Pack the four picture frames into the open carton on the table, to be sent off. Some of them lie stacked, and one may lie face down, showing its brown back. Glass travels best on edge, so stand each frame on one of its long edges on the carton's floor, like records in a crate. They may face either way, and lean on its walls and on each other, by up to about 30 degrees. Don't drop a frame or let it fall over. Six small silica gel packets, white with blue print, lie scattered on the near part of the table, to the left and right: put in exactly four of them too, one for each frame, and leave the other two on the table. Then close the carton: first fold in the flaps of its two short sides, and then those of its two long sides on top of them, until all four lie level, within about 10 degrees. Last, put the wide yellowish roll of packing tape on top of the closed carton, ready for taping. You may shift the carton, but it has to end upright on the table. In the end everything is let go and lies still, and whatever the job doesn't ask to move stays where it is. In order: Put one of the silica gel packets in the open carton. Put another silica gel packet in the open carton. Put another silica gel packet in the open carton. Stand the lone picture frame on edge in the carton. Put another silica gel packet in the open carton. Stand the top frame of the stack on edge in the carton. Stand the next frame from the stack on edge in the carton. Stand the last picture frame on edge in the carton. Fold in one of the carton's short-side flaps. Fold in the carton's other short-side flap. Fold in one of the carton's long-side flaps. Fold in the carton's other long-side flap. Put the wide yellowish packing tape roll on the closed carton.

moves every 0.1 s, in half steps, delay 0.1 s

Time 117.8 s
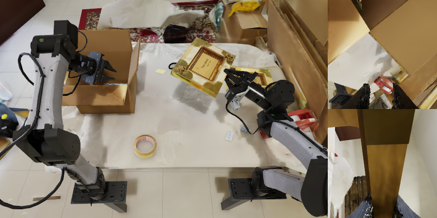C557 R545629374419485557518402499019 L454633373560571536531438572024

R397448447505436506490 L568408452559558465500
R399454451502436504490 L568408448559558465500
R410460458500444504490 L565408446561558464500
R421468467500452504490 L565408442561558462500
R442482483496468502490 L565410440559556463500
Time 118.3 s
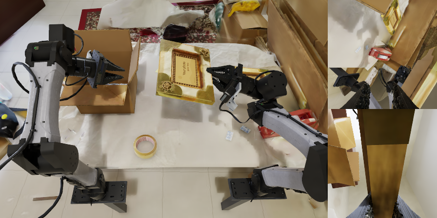C557 R527618363404479519521402499019 L465621364582548530533417544024

R458492498492478501490 L565410438559556463500
R473500510488490501490 L561418440555552467500
R480508518486498501490 L553424445549546469500
R484512522484502499490 L538438456542534476500
R486514525484502499490 L527448465534526481500
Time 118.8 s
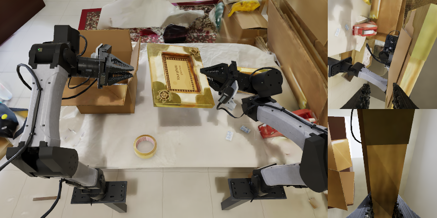C557 R523616359403478508522402497019 L474612357595529514527405518024

R486514527482504500490 L516458474527518486500
R486514527482504500490 L512462479523512490500
R488514527484504499490 L508466481519510490500
R492512527484506499490 L509468483519508492500
R496510522486506499490 L509468483519508492500
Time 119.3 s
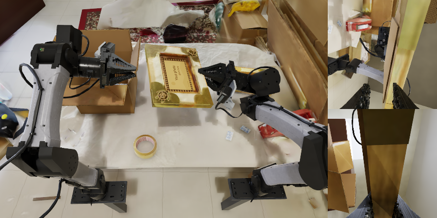C557 R522617361403479508521402500019 L475611356596526512525404513024

R499506514490506501490 L509468483517508492500
R499504506 L507470485517508492500
L503476488516506495500
L501482492512502497500
R502500496 L500490496506500499500
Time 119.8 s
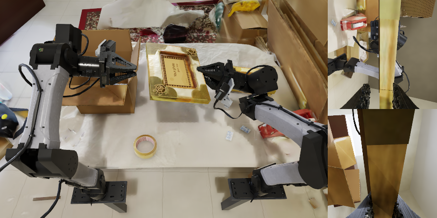C557 R522617363403479512522403505019 L476608354597522510521402505024

R502500496
R502500496 L500502504
R502500496 L501506506
R500500496 L501506506
R502500496 L500506504
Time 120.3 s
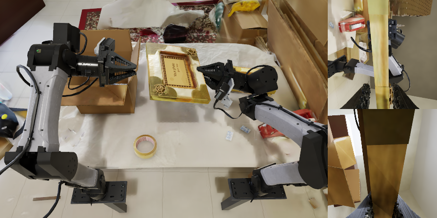C557 R522617363403479512522403505019 L476606353597521511521402502024

R502500496 L498506504
R500500496 L498506504
R500500496 L498506504
R502500496 L500506502
L500506502
L500506504
L498506504
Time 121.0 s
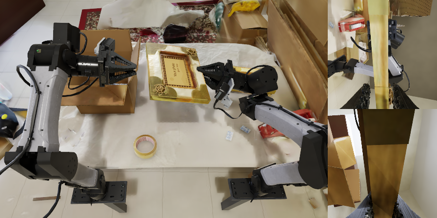C557 R522617363403479512522403505019 L476606353597521511521402504024

L498506502
L500506502
L500506502
L500506502
L500506502
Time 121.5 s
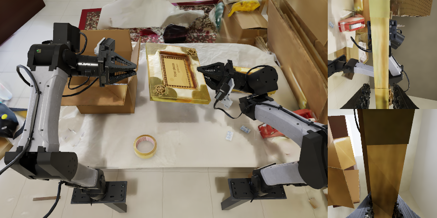C557 R522617362403479511522402504019 L476606353597521511521402504024

L500506502
L500504502
L504504504498500500522
L509504505498502500522
L521506510498502500512
